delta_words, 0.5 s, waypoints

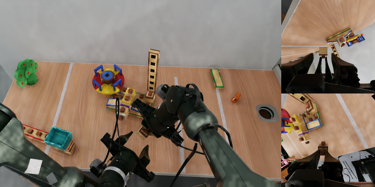R 22 598 299, -33 93 17, 75 37 -55, 13. L -11 606 259, 33 50 80, -75 -37 54, 53. Camera 712, 0 81 58, 100 0 0

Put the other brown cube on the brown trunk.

R right 0 close 13 L right 11 down 22 away 30 tipnear 1 cw 1 open 1
